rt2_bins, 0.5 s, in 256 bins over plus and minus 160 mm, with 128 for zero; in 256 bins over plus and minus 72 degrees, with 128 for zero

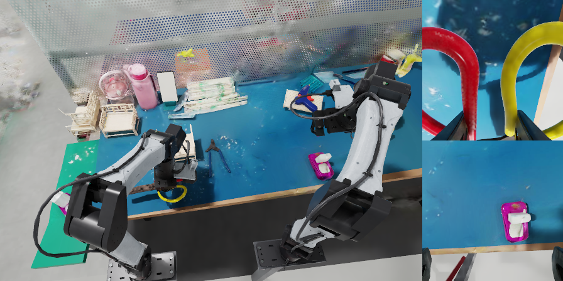R 274 -364 266, 40 1 -92, 1 -100 -1, 96. L 242 144 73, 0 14 -99, -100 -3 0, 38. Camera -127 9 847, 56 -4 -83, -10 -99 -2

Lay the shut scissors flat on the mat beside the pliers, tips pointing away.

0 128 128 128 128 128 128 4 133 31 122 128 128 115 255
